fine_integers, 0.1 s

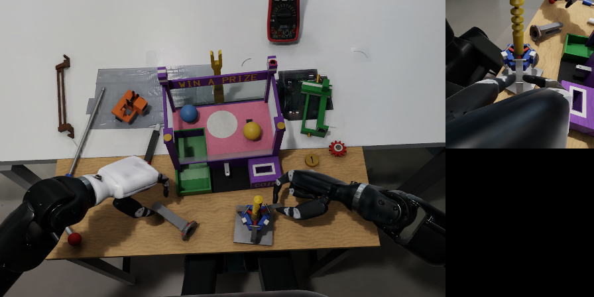R 367 -95 79, -34 78 -52, 92 39 -2, 9, tips -6 93 166, -6 130 175, -16 97 119, -34 98 119, -51 98 109. L 379 134 87, -22 -29 -93, 79 -61 0, 34, tips -14 91 170, -15 149 177, 1 103 122, 22 107 121, 38 110 118. Camera 149 -7 872, 40 1 -92, -3 -100 -3
36719,-9470,7930,-12198,-18208,-6605,903,-570,9348,16643,-566,13030,17466,-1632,9654,11931,-3395,9763,11907,-5083,9776,10874,37929,13429,8698,26333,12978,-5009,3353,-1384,9128,17010,-1495,14889,17708,113,10309,12156,2183,10678,12083,3761,10985,11771

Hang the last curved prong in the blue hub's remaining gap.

36614,-9357,7709,-12118,-18206,-6642,0,-568,9336,16648,-566,13031,17467,-1631,9655,11926,-3393,9764,11899,-5083,9776,10874,37927,13425,8691,26333,12979,-5005,3915,-1381,9165,17002,-1491,14846,17703,112,10310,12149,2183,10678,12083,3760,10985,11771
